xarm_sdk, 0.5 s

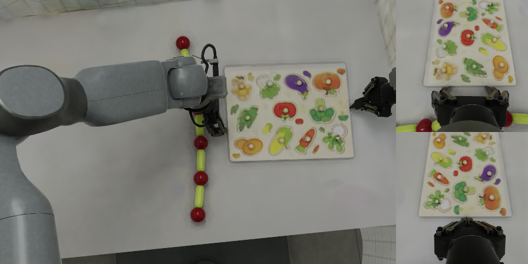R 407 -393 9, 2 38 -93, 100 -5 0, 0. L 425 -86 6, -1 -37 -93, -100 5 -1, 89. Camera 155 8 1217, 19 -2 -98, -10 -100 0
right.set_servo_cartesian([406.6, -393.1, 8.5, -179.7, -22.2, 86.9])
right.set_gripper_position(0)
left.set_servo_cartesian([425.2, -85.5, 6.4, -179.6, -21.8, -92.9])
left.set_gripper_position(850)

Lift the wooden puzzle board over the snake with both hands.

right.set_servo_cartesian([407.6, -400.3, 20.6, -179.8, -22.3, 86.7])
left.set_servo_cartesian([422.4, -75.4, 14.7, -179.6, -21.8, -92.9])
